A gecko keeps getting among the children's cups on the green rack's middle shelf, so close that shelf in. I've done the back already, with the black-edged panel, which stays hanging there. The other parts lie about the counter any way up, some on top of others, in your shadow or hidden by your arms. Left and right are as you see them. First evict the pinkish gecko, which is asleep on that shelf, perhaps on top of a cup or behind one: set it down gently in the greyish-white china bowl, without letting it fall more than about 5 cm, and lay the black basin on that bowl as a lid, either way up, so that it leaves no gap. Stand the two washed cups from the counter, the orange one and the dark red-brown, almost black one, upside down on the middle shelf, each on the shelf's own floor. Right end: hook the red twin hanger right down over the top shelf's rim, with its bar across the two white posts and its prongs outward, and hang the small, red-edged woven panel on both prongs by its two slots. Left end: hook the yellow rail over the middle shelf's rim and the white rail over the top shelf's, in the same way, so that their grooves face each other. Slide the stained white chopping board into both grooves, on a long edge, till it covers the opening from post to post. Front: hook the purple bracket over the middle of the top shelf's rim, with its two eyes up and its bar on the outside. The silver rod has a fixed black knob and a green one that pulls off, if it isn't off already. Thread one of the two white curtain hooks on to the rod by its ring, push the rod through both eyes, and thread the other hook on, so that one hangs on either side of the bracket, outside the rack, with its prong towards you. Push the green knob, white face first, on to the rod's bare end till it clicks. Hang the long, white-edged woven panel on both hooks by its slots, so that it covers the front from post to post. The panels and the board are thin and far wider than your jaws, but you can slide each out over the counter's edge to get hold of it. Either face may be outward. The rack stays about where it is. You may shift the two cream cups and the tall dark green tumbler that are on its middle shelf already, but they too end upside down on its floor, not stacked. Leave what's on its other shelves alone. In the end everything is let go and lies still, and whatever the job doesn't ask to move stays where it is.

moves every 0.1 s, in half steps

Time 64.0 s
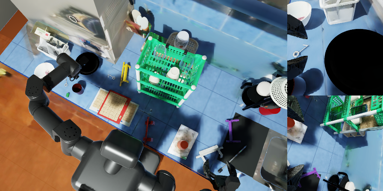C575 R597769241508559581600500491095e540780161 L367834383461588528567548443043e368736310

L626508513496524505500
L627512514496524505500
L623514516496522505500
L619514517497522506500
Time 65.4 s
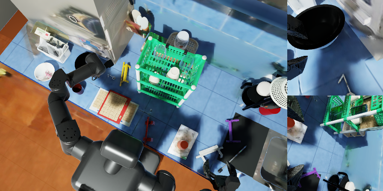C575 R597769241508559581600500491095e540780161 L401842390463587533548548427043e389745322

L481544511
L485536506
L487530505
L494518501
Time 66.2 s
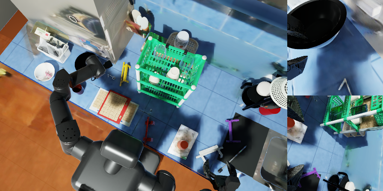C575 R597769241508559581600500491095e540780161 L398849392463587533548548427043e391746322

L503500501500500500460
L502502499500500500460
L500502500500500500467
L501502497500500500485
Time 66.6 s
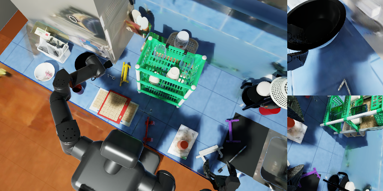C575 R597769241508559581600500491095e540780161 L398849392463587533548549427016e391746322

L502502499500500500485
L500502500500500500485
L500500500
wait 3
L499486498
L499472498
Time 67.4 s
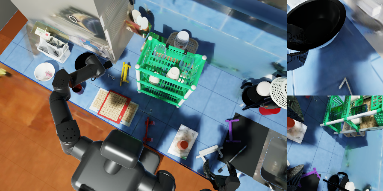C575 R597769241508559581600500491095e540780161 L398848391463587532548548427016e390746322

L495454496
L495444496
L497462499
L500482504
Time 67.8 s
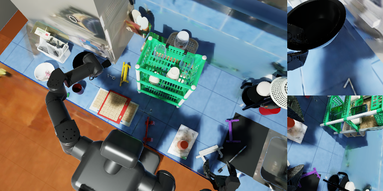C575 R597769241508559581600500491095e540780161 L397841390463587533548548427016e386743321

L500494504
L497494504
L498494505
L498494505
L497494504
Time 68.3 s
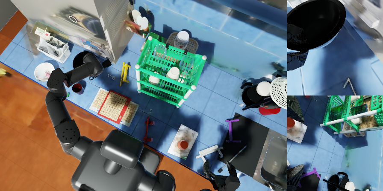C575 R597769241508559581600500491095e540780161 L397841390463587533548548427016e386742321

L499496503
hold
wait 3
L487484484499492498490
L472470470497484499490
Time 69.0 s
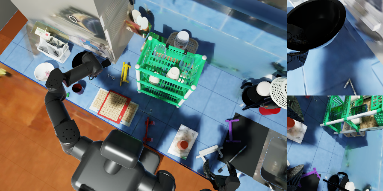C575 R597769241508559581600500491095e540780161 L396838388462587531551548429016e384742321

L454460459497478499490
L451458452497476499490
L435462449498474501490
L430472447500472500490
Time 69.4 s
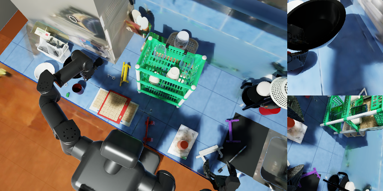C575 R597769241508559581600500491095e540780161 L385830378457587523563547438016e377739317

L415482446498472501490e447468470
L410488449498472501490e448464467
L407486460501474502490
L406488467500476500490
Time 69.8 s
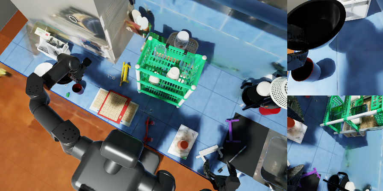C575 R597769241508559581600500491095e540780161 L368827369454588514573547451016e367733311

L404494480500478500490
L399500492500478500490
L404502505500480500490
L409502514498482501490
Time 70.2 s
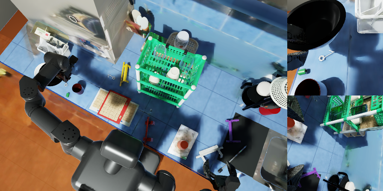C575 R597769241508559581600500491095e540780161 L348826369452588508580547462016e364732308

L422502525500486500490
L432504533500488500490
L439506538500488500490
L444506543500490500490
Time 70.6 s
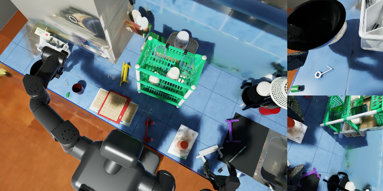C575 R597769241508559581600500491095e540780161 L335827375452588504582547468016e368733312

L451506536500492500490
L456504529501494502490
L474502515
L489500501
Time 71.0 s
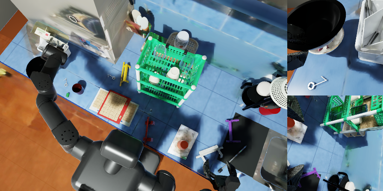C575 R597769241508559581600500491095e540780161 L327828381451587502583547471016e377736318

hold
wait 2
L496512505
L490522510
L489526506
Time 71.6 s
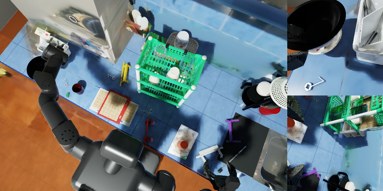C575 R597769241508559581600500491095e540780161 L326830383452588503584547472016e379737319

L490524499
L494522497
L496520497
L498520496
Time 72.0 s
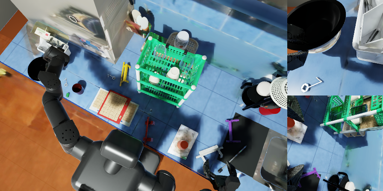C575 R597769241508559581600500491095e540780161 L326834384452588503584547472016e383740320

L497520495
L497512495
L498506496
hold
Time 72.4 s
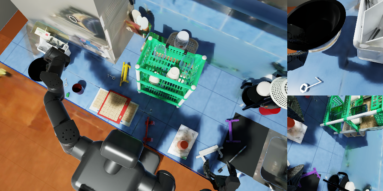C575 R597769241508559581600500491095e540780161 L326836383452588502584547472016e384742321

hold
hold
hold
L499502498501500502522
L499500498501500502522
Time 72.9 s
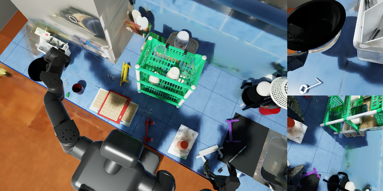C575 R597769241508559581600500491095e540780161 L325836383451587503583548472023e384742320

L503500496500500500519
L502502499500500500508
hold
hold
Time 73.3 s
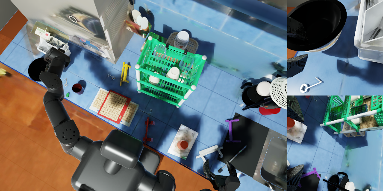C575 R597769241508559581600500491095e540780161 L325836383451587502583548472036e384742320

hold
hold
hold
hold
L509486500
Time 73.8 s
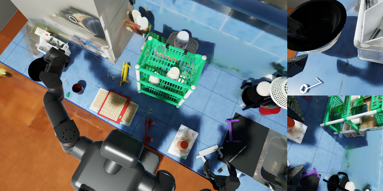C575 R597769241508559581600500491095e540780161 L325836383450587502583548471036e383741320

L518472499
L527456503
L532448505
L532450508
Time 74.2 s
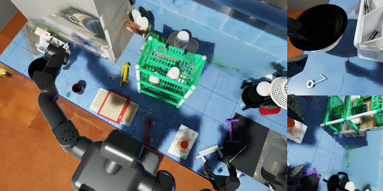C575 R597769241508559581600500491095e540780161 L330828382450587502583548471036e378736318

L530454509
L519474505
L507490505
hold
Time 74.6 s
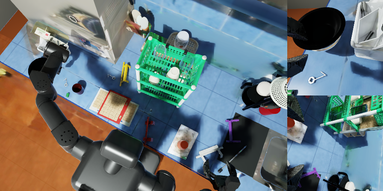C575 R597769241508559581600500491095e540780161 L333823383451587503583548471036e377734318

hold
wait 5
R500516516496492489481 L518506492488508495540
R500534530490484478481 L539512483479516491540
R483550560490476469484 L566518475466524492540
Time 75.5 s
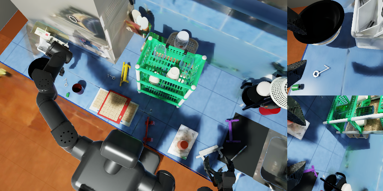C575 R597771244509560579599490496083e539781162 L337824381454589498583542464062e378733319

R469558581491470464493e456500483 L577524466456530490529
R443552591499470469500e453498480 L588526465451534495518
R429548587503472476500 L584524462450534500510
R417540582506474483500 L591528461451532507500
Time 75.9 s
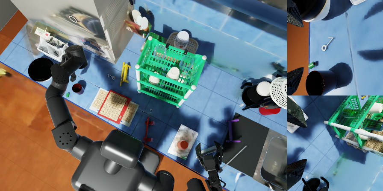C575 R590780261509559580592465516076e530782160 L355830372458588476575519436091e390735325

R410536577509476488500 L589528462452530513500
R404532569513478491500 L590530460455528518500
R398530563515478494500e460476465 L588530456460526522500
R391532551517482502500e463464454 L566526466472520520500
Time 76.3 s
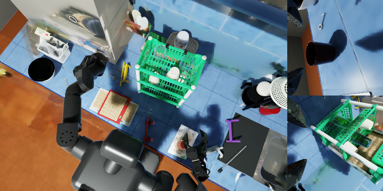C575 R572785277502550587585454525076e521781157 L375835364444572459560501420092e413745327

R387536540516482505500 L545520478484516516500
R385542527519486510500 L517510489493506508500
R386542517521488513500e461454458 L504506495
R391554494521496525500e465438449 L496500500
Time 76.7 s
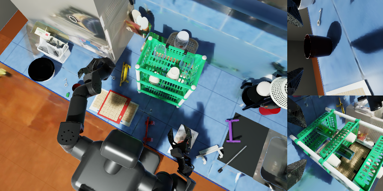C575 R547790285490531594585453525076e510772149 L381838361437565458555500417092e422752325

R392568475520498532500
R432588448515508540500
R474598432513518543500e482460476
R517600424504524537500e513468474
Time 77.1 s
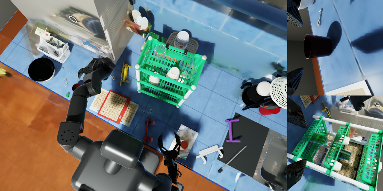C575 R537802277491515598595471514076e504764144 L381838361437565458555500417092e422752325

R533600423496520530500
R552586428495520523500
R562580431493522520500e532494492
R572574435493522516500e546494488
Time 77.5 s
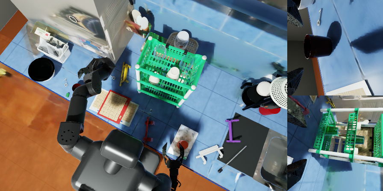C575 R549821261505517598600491496076e508762141 L381838361437565458555499417092e422752325

R566574438490516515500
R572570440491516512500
R580564442490518508500
R563550456491514505500e534504499
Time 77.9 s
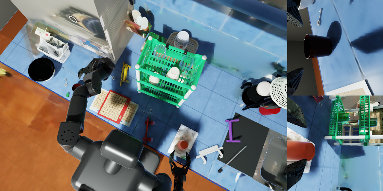C575 R564835249516524596599499484076e513763141 L381838361437565458555499417092e422752325

R545534470495510503500e537498498
R518516488
R504506498
hold
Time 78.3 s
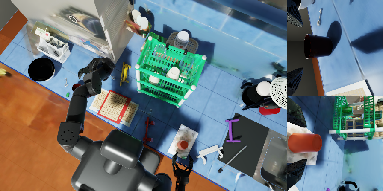C575 R568838246519526595598499481076e517763141 L381838361437565458555499417092e422752325

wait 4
R504506523
R509510545499500503500
R509510554
R508506552
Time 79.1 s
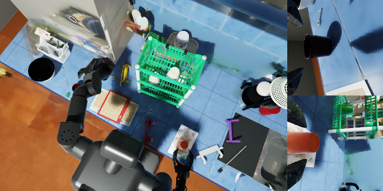C575 R569840254518527595598501481076e519767143 L381838361437565458555499417092e422752325

R506506540
R506504531
R502504517
R501502506e513500502
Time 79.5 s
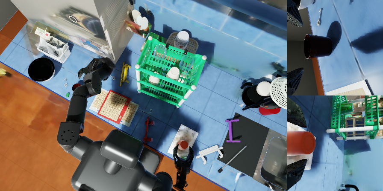C575 R570841259518526595598501481076e521770146 L381838361437565458555499417092e422752325

Re511498499
hold
hold
hold
hold
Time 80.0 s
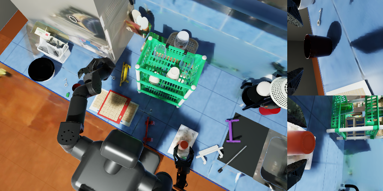C575 R570841259518526595598500481076e522769146 L381838361437565458555499417092e422752325

R499502498500500500460
R499502498500500500460
R498500501500500500460
R498500501500500500460
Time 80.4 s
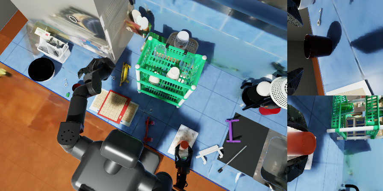C575 R570841259518526595598500481057e522769146 L381838361437565458555499417092e422752325

R498500501500500500460
R500500500500500500460
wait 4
R500488500
R500476500
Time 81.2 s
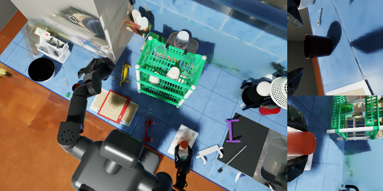C575 R570840259518527595598501481057e522768145 L381838361437565458555499417092e422752325

R504456498
R504442498
R504444498
R503450496
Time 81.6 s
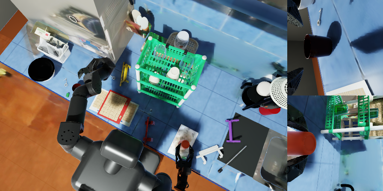C575 R570831260518526595598501481057e522763141 L381838361437565458555499417092e422752325

R504472498
R502490499
hold
R503496501
R503496501
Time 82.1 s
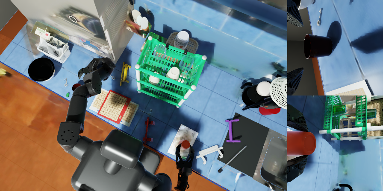C575 R570828259518527595598501481057e522760139 L381838361437565458555499417092e422752325

R504498500
hold
hold
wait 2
R526498497501506506490
